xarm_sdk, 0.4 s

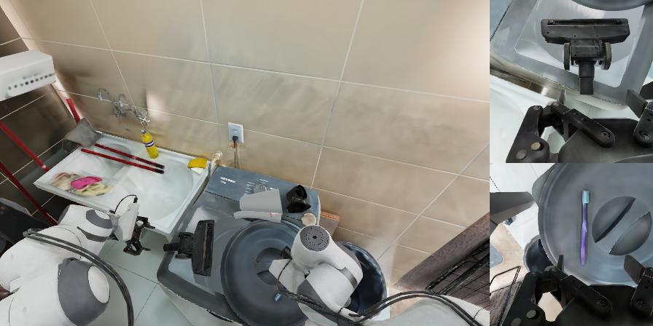R 248 -100 149, 12 -2 -99, 71 70 8, 87. L 396 483 101, 16 -55 -82, -98 -1 -19, 88. Camera -69 58 1034, 70 3 -71, 1 -100 -3
right.set_servo_cartesian([247.8, -100.2, 148.9, 175.5, 5.6, 134.0])
right.set_gripper_position(843)
left.set_servo_cartesian([395.7, 482.8, 101.5, -167.1, -32.6, -96.5])
left.set_gripper_position(850)

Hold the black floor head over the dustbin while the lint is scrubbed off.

right.set_servo_cartesian([248.0, -100.3, 148.5, 175.6, 5.6, 134.5])
right.set_gripper_position(850)
left.set_servo_cartesian([394.9, 483.8, 101.9, -167.1, -32.6, -96.5])
